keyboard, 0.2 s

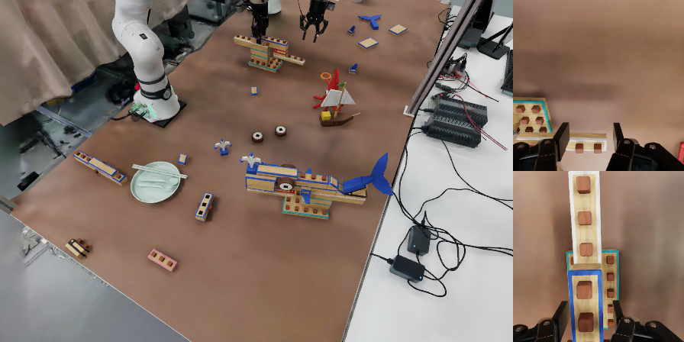R 15 770 1333, 4 100 -3, 45 1 89, 52. L 253 767 1324, -18 92 -34, 90 2 -44, 52. Camera 901, -1 82 57, 100 1 0

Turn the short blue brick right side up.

R> r5
